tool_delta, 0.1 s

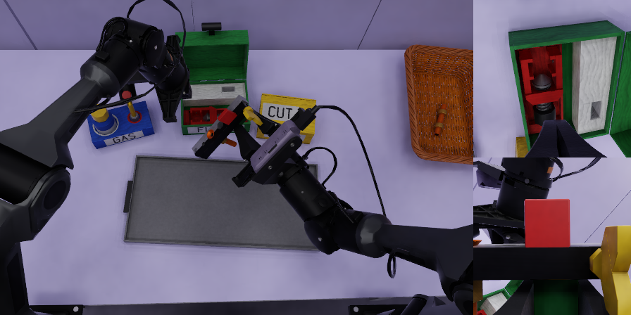R 33 611 332, -60 5 80, 62 -60 50, 26. L -78 708 439, 26 96 14, 1 -15 99, 0. Camera 855, 3 92 39, 100 -4 0

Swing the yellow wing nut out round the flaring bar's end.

R498498499500500500475 L497501459488502510500
